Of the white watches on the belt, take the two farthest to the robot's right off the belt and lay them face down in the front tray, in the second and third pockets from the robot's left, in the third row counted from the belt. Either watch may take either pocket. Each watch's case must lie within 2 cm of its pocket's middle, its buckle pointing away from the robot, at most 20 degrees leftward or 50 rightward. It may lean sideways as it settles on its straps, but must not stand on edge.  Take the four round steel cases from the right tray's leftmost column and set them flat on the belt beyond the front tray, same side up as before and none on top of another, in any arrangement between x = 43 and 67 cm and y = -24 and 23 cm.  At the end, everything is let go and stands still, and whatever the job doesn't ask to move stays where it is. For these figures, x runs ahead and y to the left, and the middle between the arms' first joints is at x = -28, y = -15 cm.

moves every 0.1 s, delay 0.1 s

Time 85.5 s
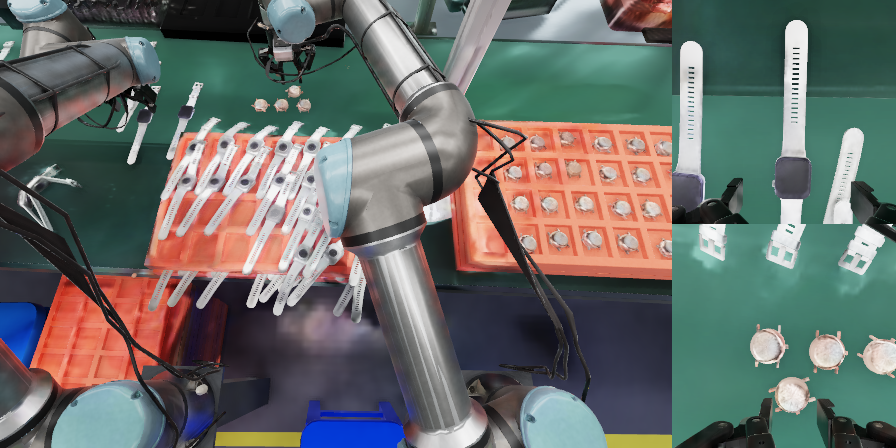C567 R471672427501600504400502492039 L372676404500599513400500504088

L502508504500500500460
L502512505500499500460
L502515506
L502515505500499500474
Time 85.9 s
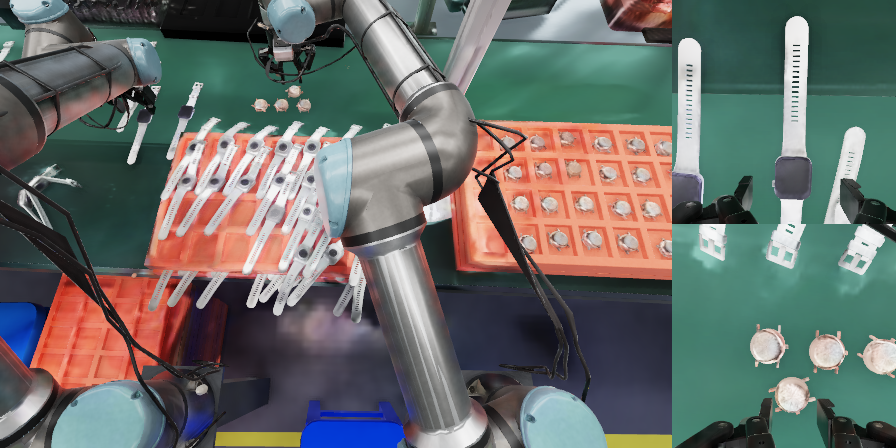C567 R471672427501600504400502492039 L372677405500599513400500504067

L501515503500499500488
L501513502
L501511501
L501509500
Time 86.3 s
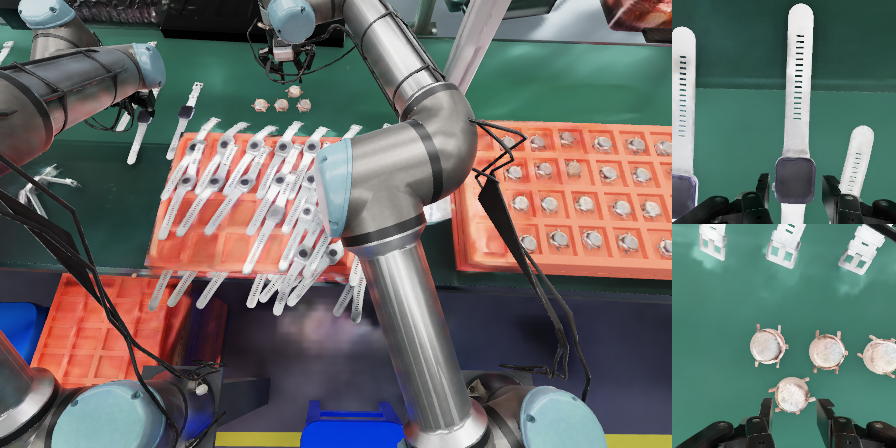C567 R471672427501600504400502492039 L372681406500599514400500503047

L501508499
L500506499
L500504499
L500503499500500500463
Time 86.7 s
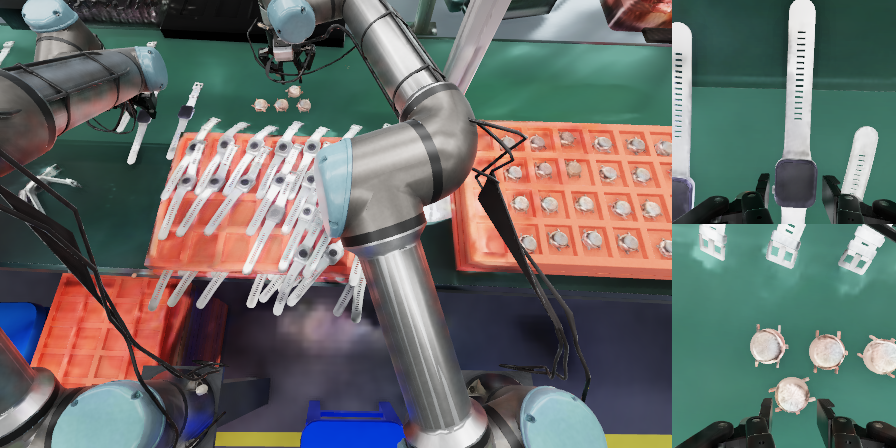C567 R471672427501600504400502492039 L372682406500599514400500503047

L500503499500500500463
L500503499500500500463
L500502499
L500502499500500500475
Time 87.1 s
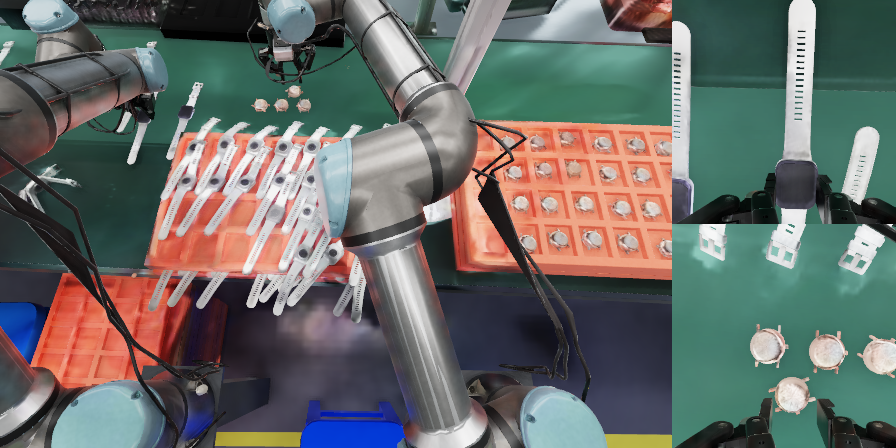C567 R471672427501600504400502492039 L372682406500599514400500503035

L500502499500500500475
L500499499500500500475
L500497499
L500493499
L500488499
L500482499
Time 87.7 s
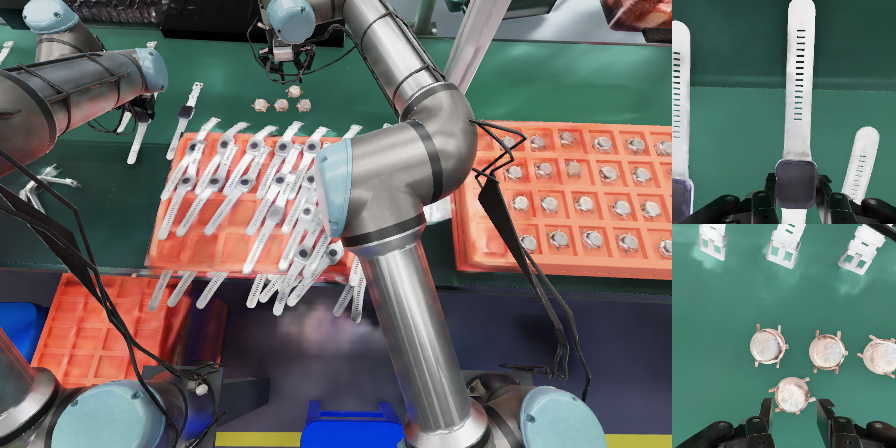C567 R471672427501600504400502492039 L372682406500599514400500503035

L500477500
L500474501
L500472501
L500472501
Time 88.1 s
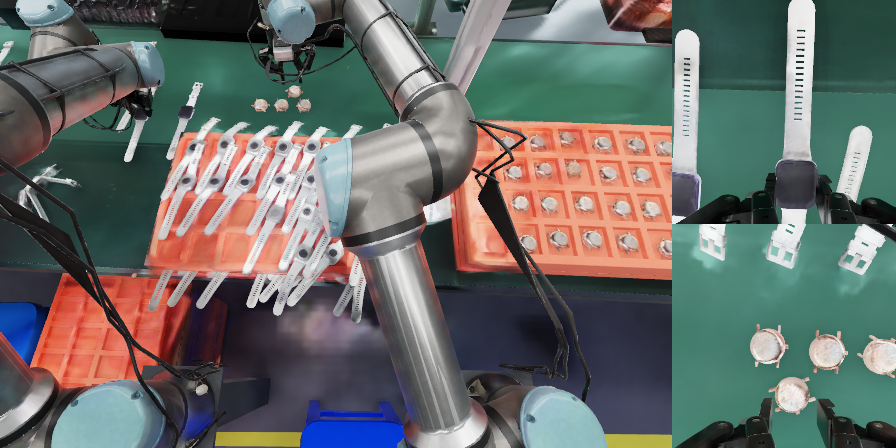C567 R471672427501600504400502492039 L372678406500599514400500503035

L500476501
L500482501
L500488501
L500492501
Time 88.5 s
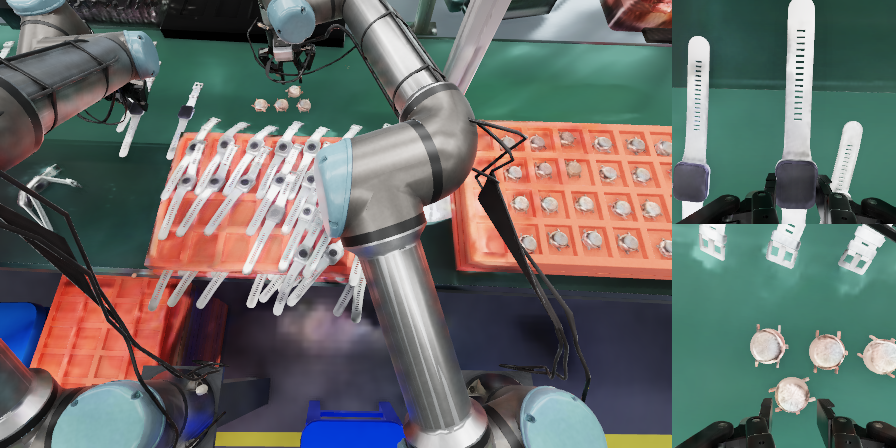C567 R471672427501600504400502492039 L372674406500599514400500503035

L500494501
L500496501
L500497501
hold
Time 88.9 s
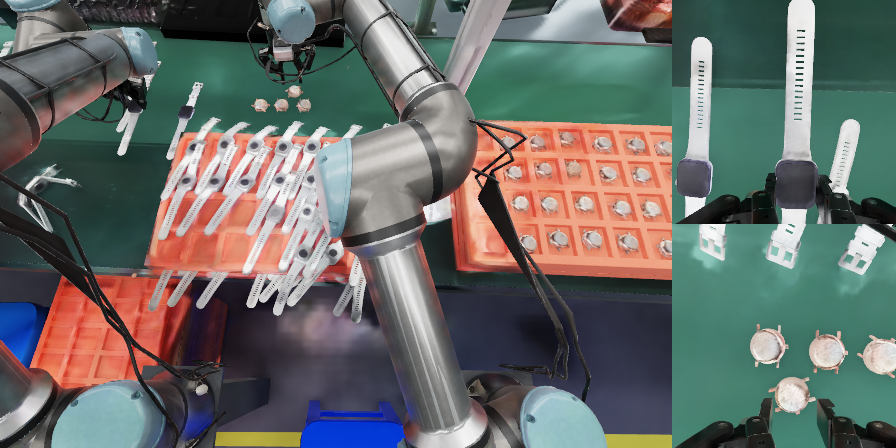C567 R471672427501600504400502492039 L372672406500599514400500503035

hold
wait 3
L500501499499500499490
L500501496497500498490
L500501490494500496490
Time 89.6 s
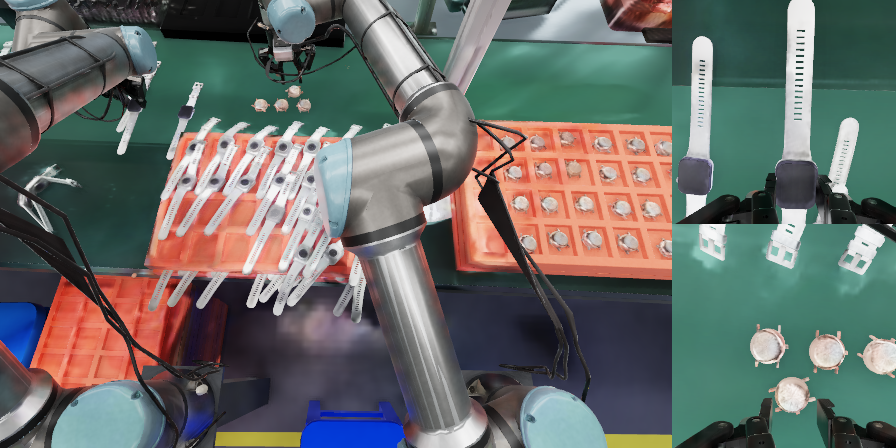C567 R471672427501600504400502492039 L372671406500599514400500503035

L500501483491500494490
L500500475487499492490
L500498467484498490490
L501494460481497487490
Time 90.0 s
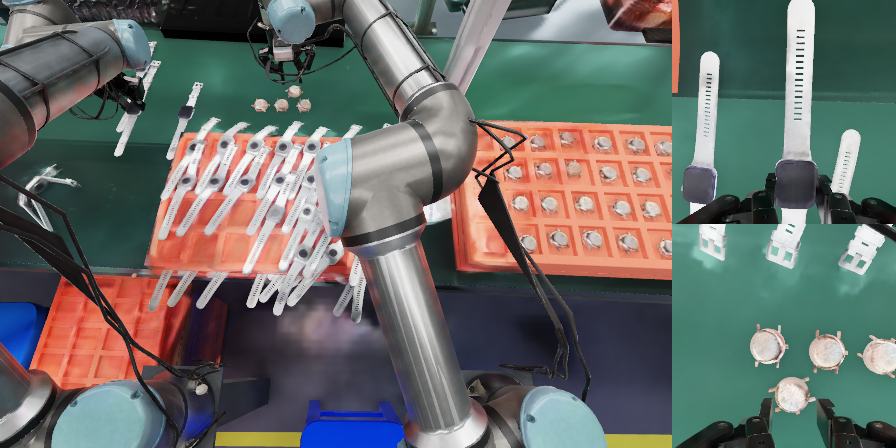C567 R471672427501600504400502492039 L372671402505600507400505503035

L502489453478496485490
L503483448476495483490
L505476443474494481490
L506468440473493479490
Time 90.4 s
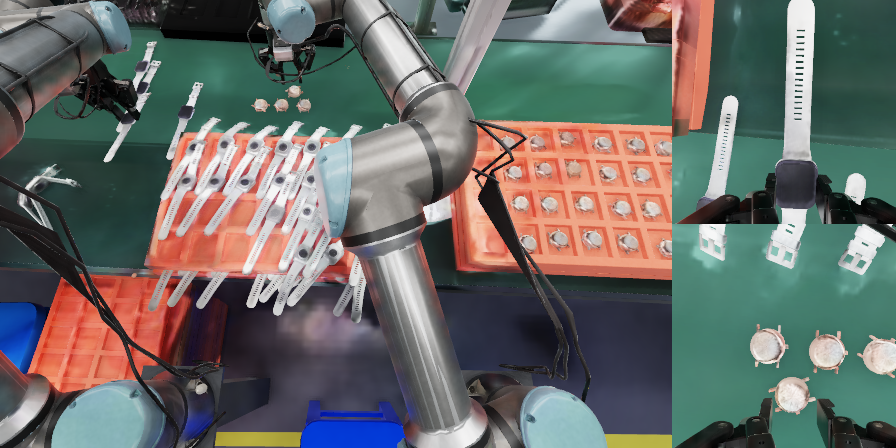C567 R471672427501600504400502492039 L373669392517598491401517498035

L508460437473492478490
L510452437473490477490
L511445438473489476490
L513439441473487476490
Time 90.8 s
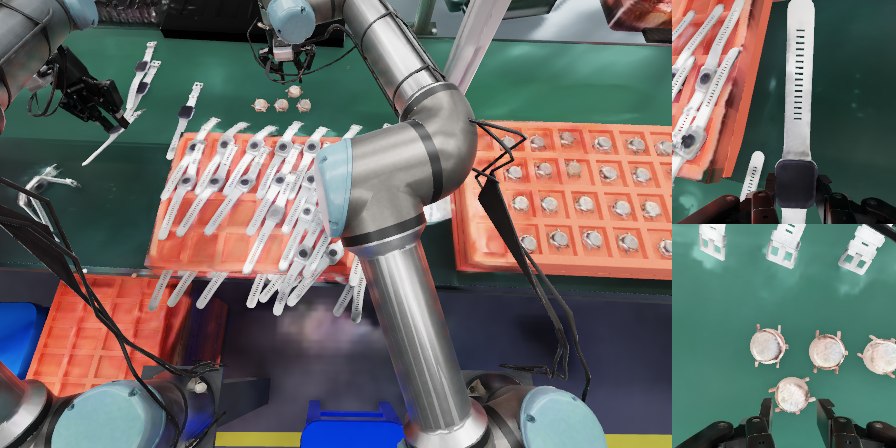C567 R471672427501600504400502492039 L375660377535589471406532486035

L513434444474487477490
L513431449475486478490
L512430454476486479490
L512431460478486480490
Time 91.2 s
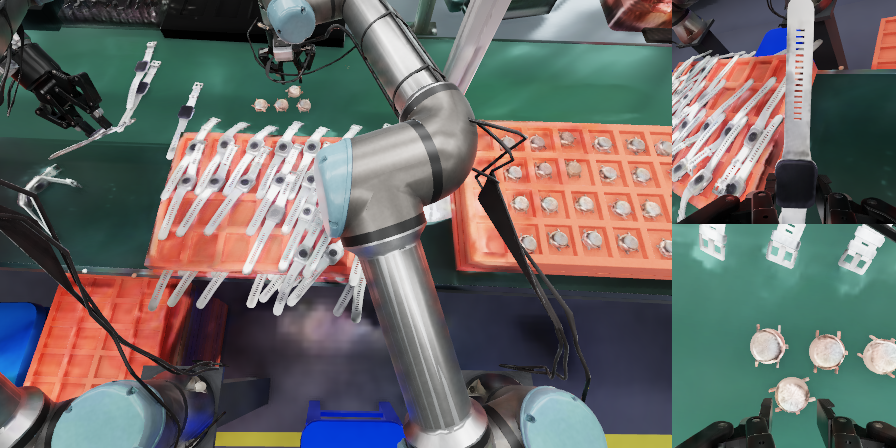C567 R471672427501600504400502492039 L378645363555573458416545468035

L510435466480487482490
L509440472482488484490
L507448478485489487490
L506458483488491489490
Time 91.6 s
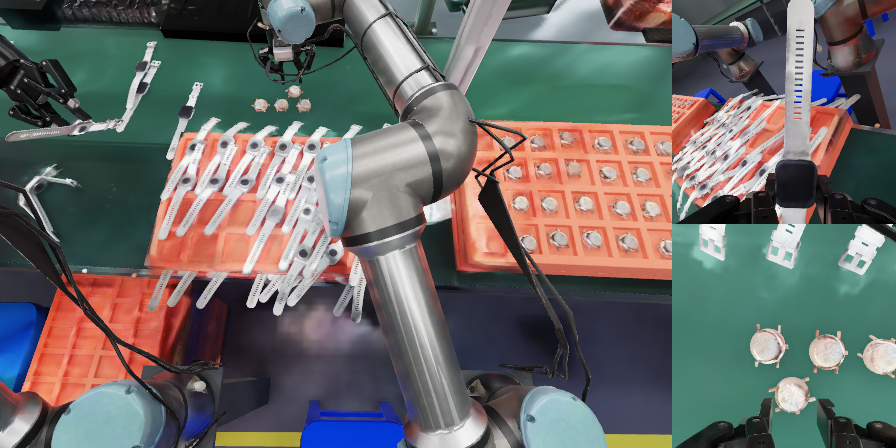C567 R471672427501600504400502492039 L381629355570555454428550452035

L504469488491493492490
L502481493494496495490
L501489496497497497490
L501495498
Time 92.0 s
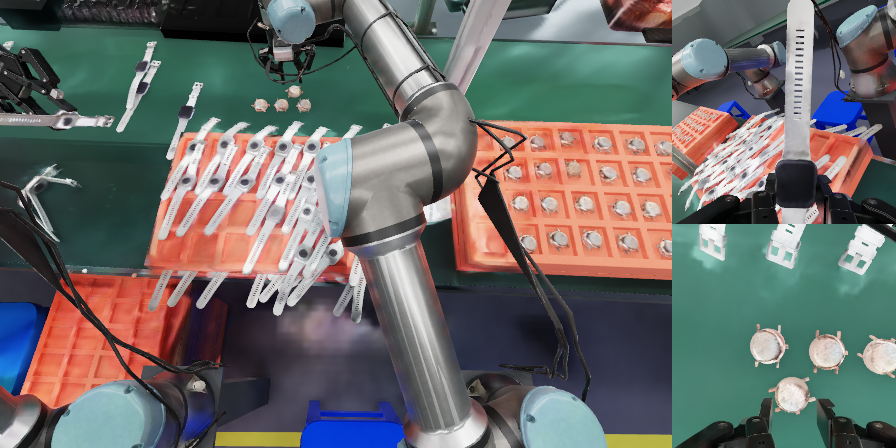C567 R471672427501600504400502492039 L382620351576546455435551443035

hold
hold
hold
hold
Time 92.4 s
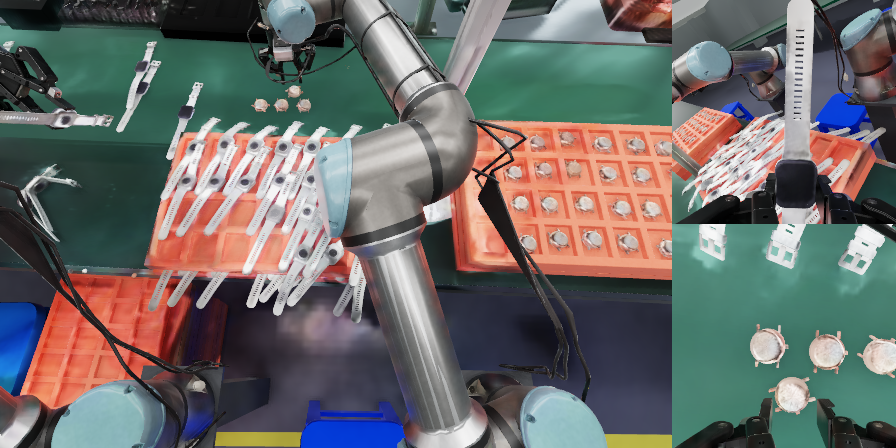C567 R471672427501600504400502492039 L382619351577545455437551442035

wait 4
R499500500
R495499499501503500500
R489498497503507501500
R481495495506512503500
R474493491508516505500
R467487488511521507500
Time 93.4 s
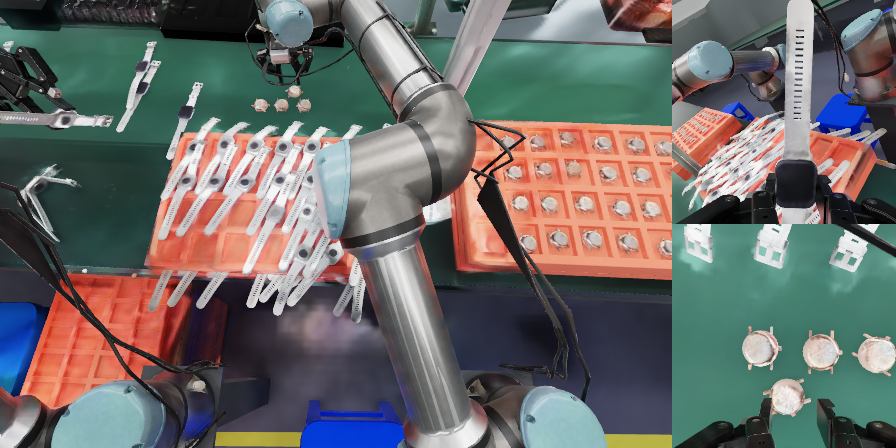C567 R469673427501600506400501497039 L382619351577545455437551442035

R462484483512524509500
R457482477513528511500
R454480471514531513500
R453478464514533516500
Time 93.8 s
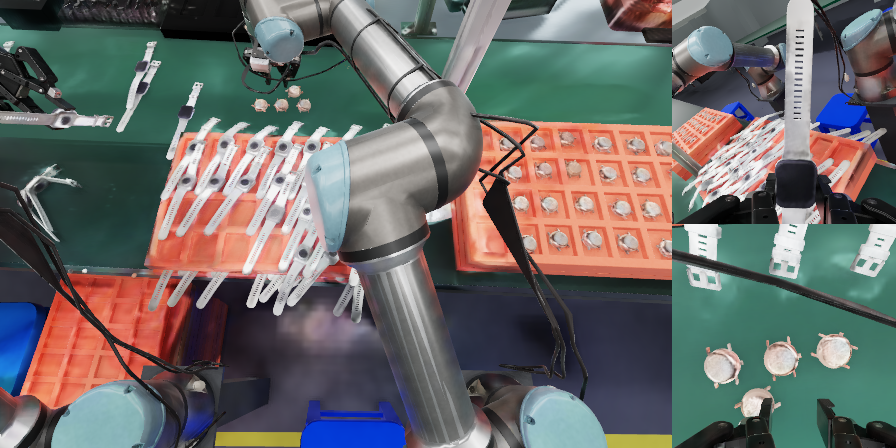C567 R461670423496599516401494516039 L382619351577545455437551442035

R454476457514534518500
R456475451514535521500
R458474445513535523500
R462473440512534525500
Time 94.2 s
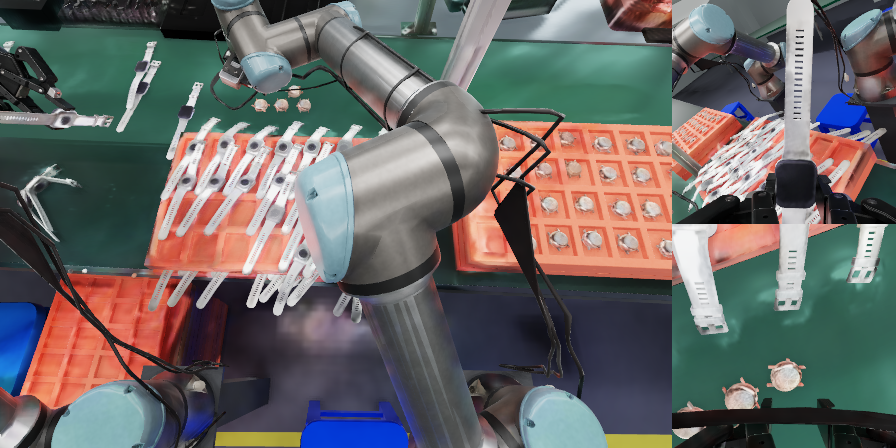C567 R450666414489595529412477541039 L382619351577545455437551442035

R466472437510533526500
R471473435508531526500
R477473435507528526500
R482475437506525525500
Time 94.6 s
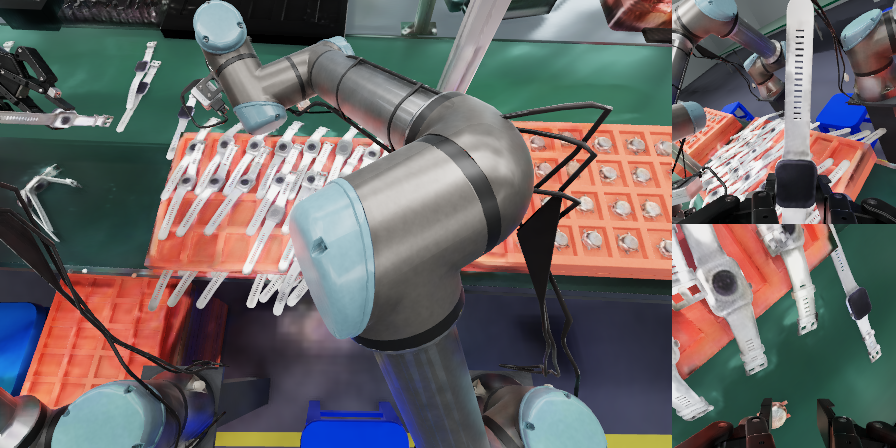C567 R442660399480589541433457560039 L382619351577545455437551442035

R486477441505522523500
R490480448503519521500
R493483457502515517500
R495487468501511513500
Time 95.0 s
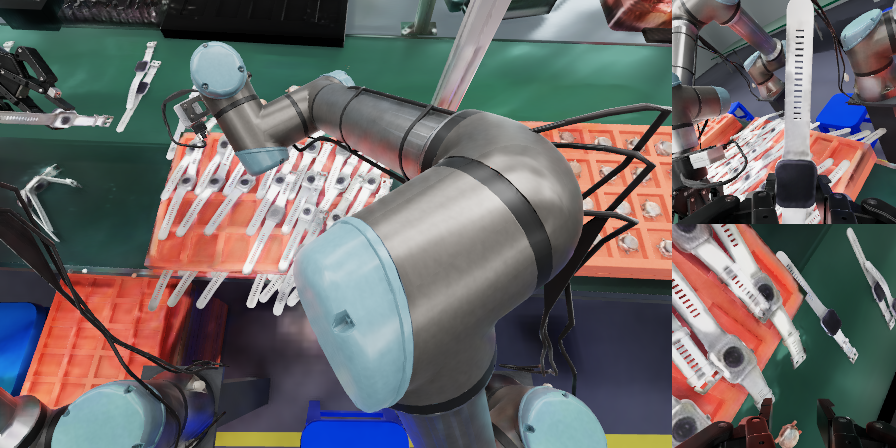C567 R438655385472582549456443569039 L382619351577545455437551442035

R497490479501507508500
R498493488501504505500
R499495493501502503500
R499496497
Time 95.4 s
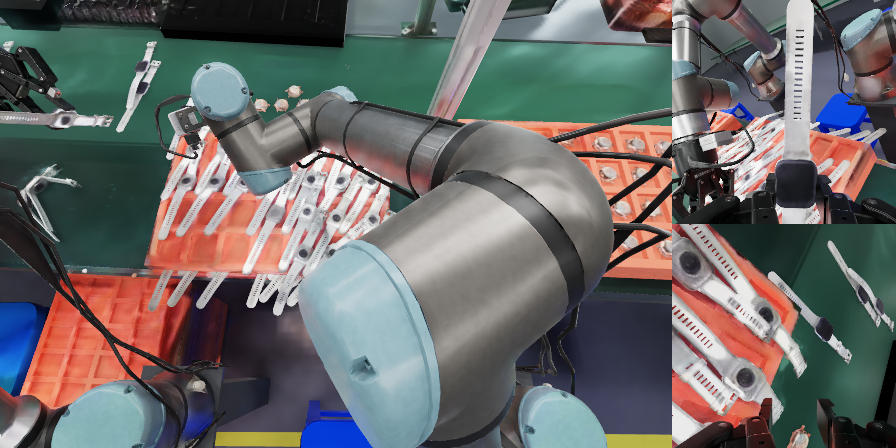C567 R437653379469580552466440572039 L382619351577545455437551442035

R499496498
R499497499
R499497499
R500498499
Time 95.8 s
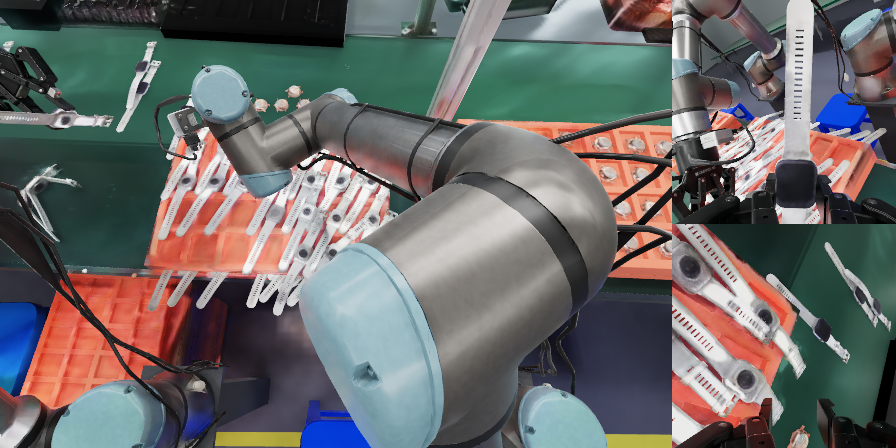C567 R437652379469579553467439572039 L382619351577545455437551442035

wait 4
R497499500500500501500
R487494500502502504500
R472486497505505509500
R454477494509509516500
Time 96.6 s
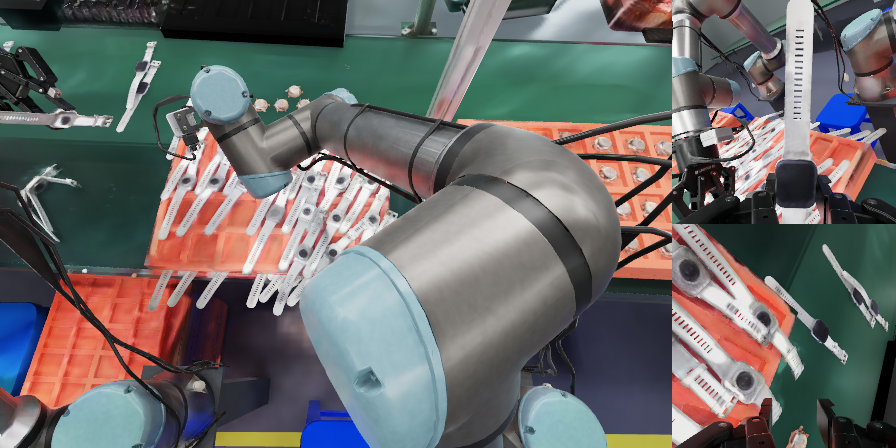C567 R436651378468578553468438572039 L382619351577545455437551442035

R438469488511513524500
R425459479513515531500
R416451469513516539500
R412444457512516545500
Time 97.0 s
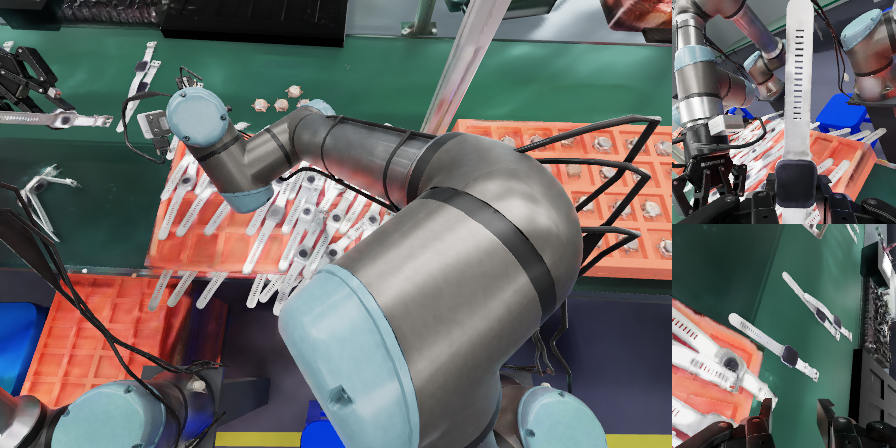C567 R423644376460567563486428568039 L382619351577545455437551442035

R412441446510515550500
R418440437507513553500
R426442430505510554500
R438446428502507553500
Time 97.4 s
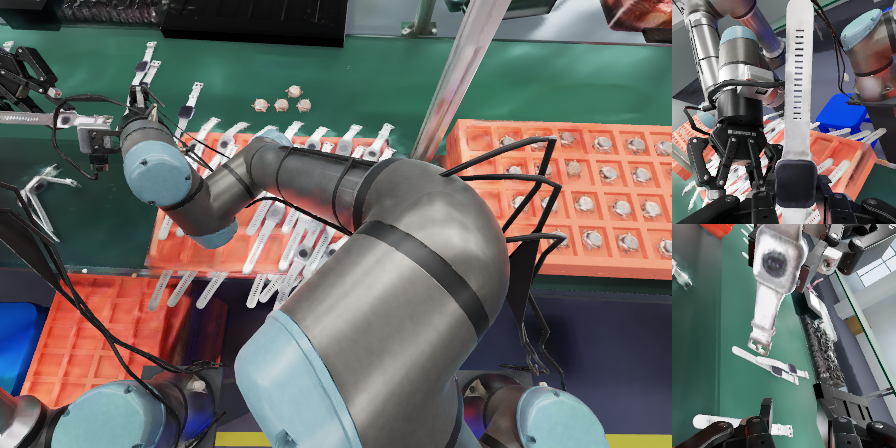C567 R402629364448542574525424560039 L382619351577545455437551442035

R450453431501505548500
R462462440499503541500
R474474454499501531500
R484484470499500520500
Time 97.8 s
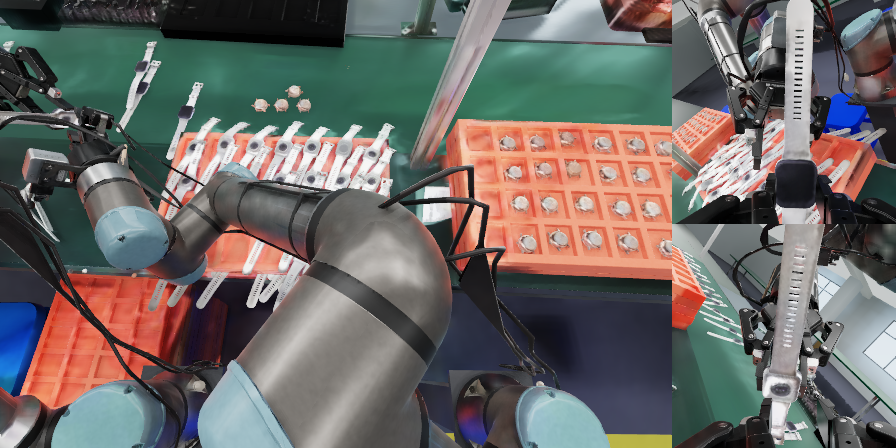C567 R389617348439518578556440557039 L382619351577545455437551442035

R491492482499500512500
R495498491499500506500
R498500496
R499502499
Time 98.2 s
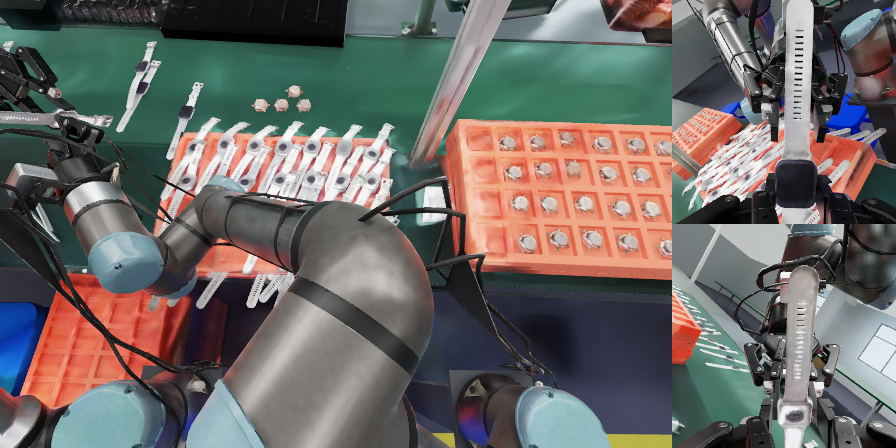C567 R386613342438510577563449558039 L382619351577545455437551442035

R499502500
R499503500
R499502500
hold
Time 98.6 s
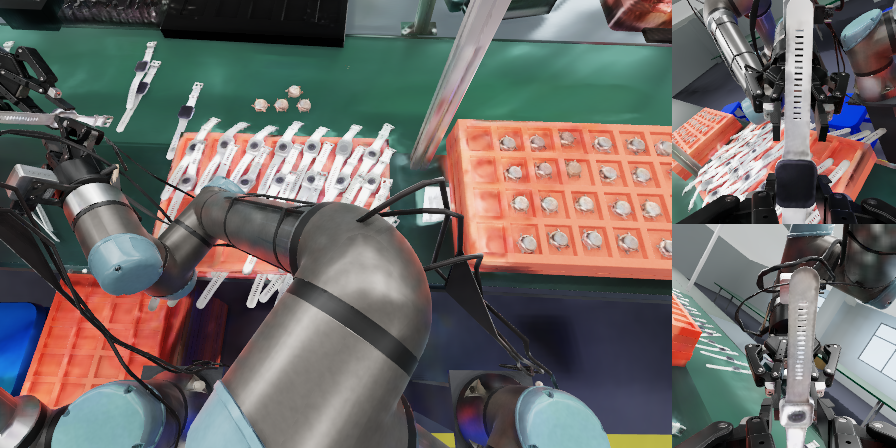C567 R386614342437510577564449558039 L382619351577545455437551442035

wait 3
R499499502
R498498504
R497497505
R496496506
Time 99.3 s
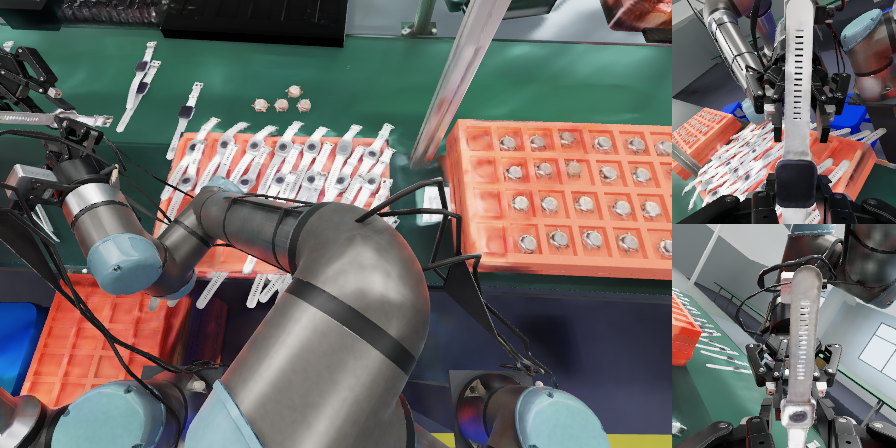C567 R386614342438510577564449558039 L382619351577545455437551442035

R496496507
R496496506
R496497506
R497497505
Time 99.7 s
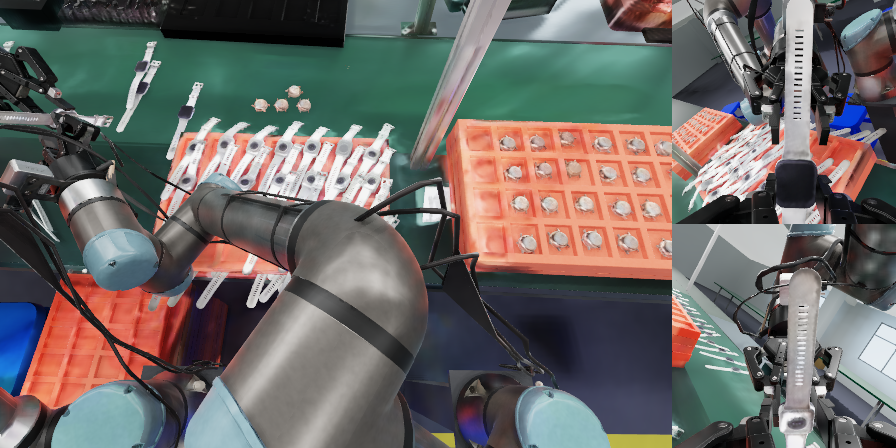C567 R384613343438510577564449558039 L382619351577545455437551442035

R497498505
R498498504
R498498504
R498498504
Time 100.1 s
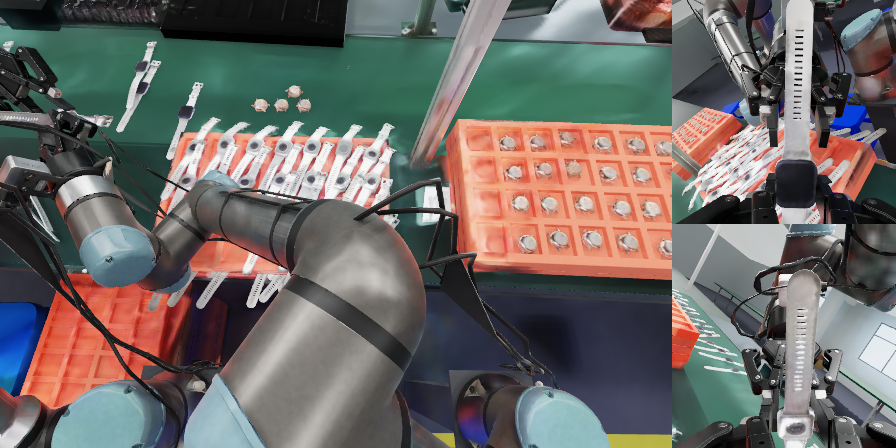C567 R384612344438510577564449558039 L382619351577545455437551442035

R498498504
R498498504
R498498504
R498498504
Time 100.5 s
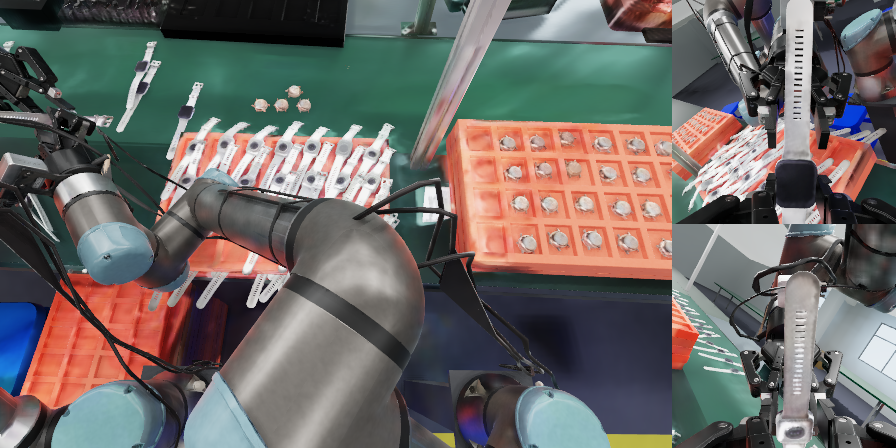C567 R383612345438510577564449558039 L382619351577545455437551442035

R498499503
R498499503
R498499503
R498499503
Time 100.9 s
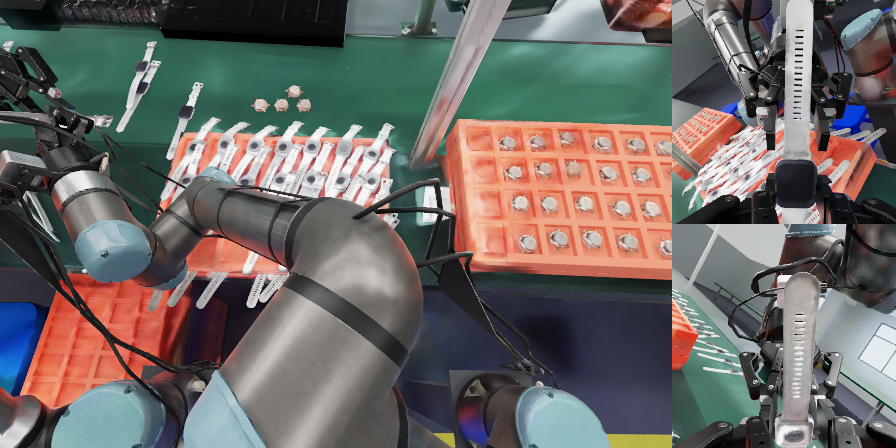C567 R382612345438510577564449558039 L382619351577545455437551442035

R499499503500500500468
R499499502500500500468
R500499502500500500468
hold
